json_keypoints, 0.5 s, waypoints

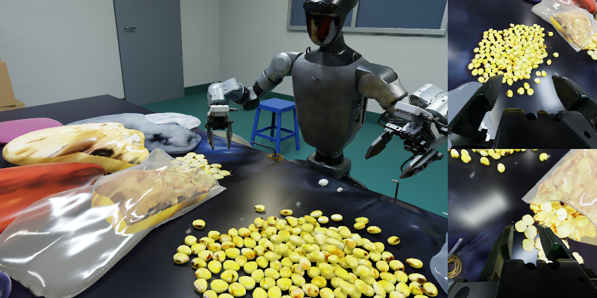R 277 -154 85, 38 55 -75, 80 -59 -3, 39. L 217 286 163, 75 -30 -59, -33 -94 5, 82. Camera 847 510 438, -61 -69 -38, -75 66 0
{"right": {"points": [231.9, -220.0, 174.4, 253.2, -136.8, 85.5, 301.0, -172.1, 83.7]}, "left": {"points": [127.1, 321.9, 234.0, 200.6, 238.5, 166.0, 234.2, 334.4, 160.9]}}

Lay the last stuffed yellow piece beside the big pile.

{"right": {"points": [147.8, -327.0, 179.2, 178.6, -267.5, 74.5, 210.2, -324.0, 71.8]}, "left": {"points": [127.1, 321.8, 234.2, 200.5, 238.4, 166.1, 234.2, 334.3, 161.0]}}
